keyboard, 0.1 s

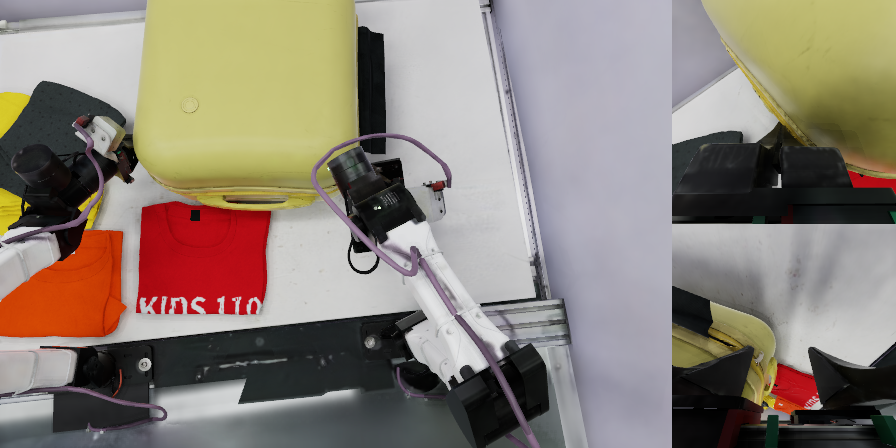R 42 775 189, 14 93 33, 16 31 -94, 88. L -361 768 319, 55 26 79, 80 12 -59, 0. Camera 885, 0 98 20, 100 0 0

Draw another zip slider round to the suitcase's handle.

R> d1 q1 L> a1
